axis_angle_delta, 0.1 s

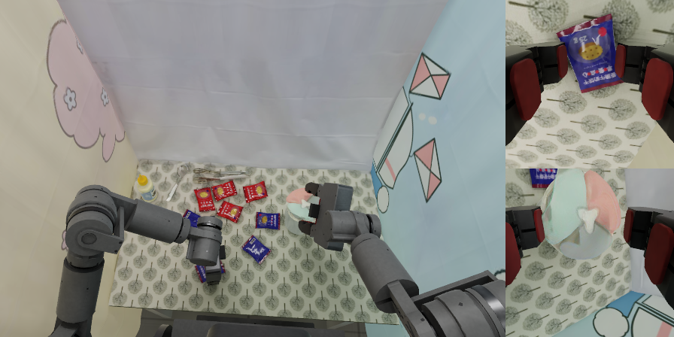R 500 -157 188, 47 16 -87, 88 -14 46, 106. L 313 174 22, -1 9 -100, -99 -17 0, 71. Camera 37 11 1261, 49 3 -87, 6 -100 0

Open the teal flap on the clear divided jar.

right position: 0.4 -0.2 1.2; rotation: -0.79 -0.40 0.47 0.3
left position: 0.1 0.0 0.0; rotation: 0.00 0.00 -1.00 9.0; gripper: 7.3
